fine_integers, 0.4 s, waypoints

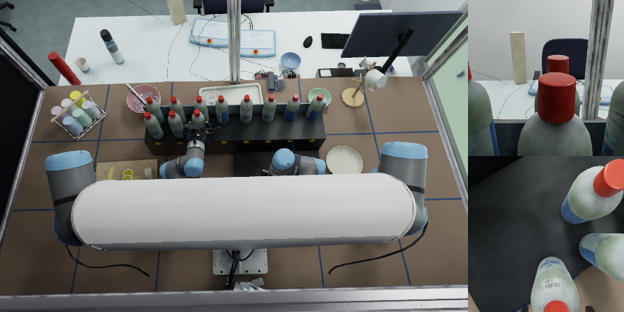R 245 -166 215, 0 1 -100, -51 -86 -1, 57. L 547 176 296, 94 -1 -34, -2 -100 0, 58. Camera -149 16 1496, 39 0 -92, -3 -100 -1
24460,-16645,21524,-30225,8273,38,5731,54741,17603,29562,25681,-257,17987,5769

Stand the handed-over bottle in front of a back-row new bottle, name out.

24466,-16644,21087,-30220,8287,37,5773,54756,17609,29379,25699,-268,17987,1787
